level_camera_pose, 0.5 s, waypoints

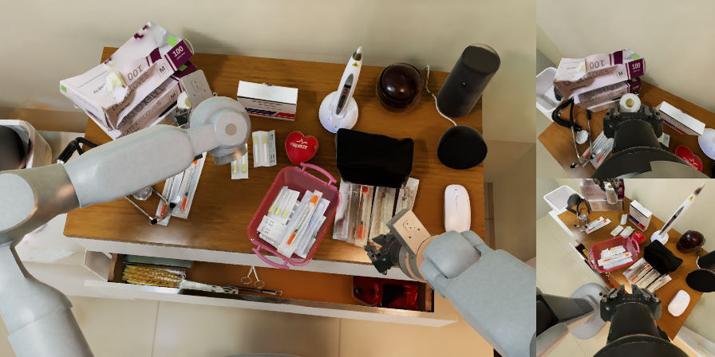R 193 1174 256, -26 91 31, 76 -1 65, 19. L -156 1183 546, -26 82 51, 90 1 44, 55. Camera 1305, 0 95 31, 100 0 0
R548794314474591531576499565019 L461796386474582551590501544055

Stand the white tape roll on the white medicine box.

R548794314474591531576499565020 L462788386474582552590500544014
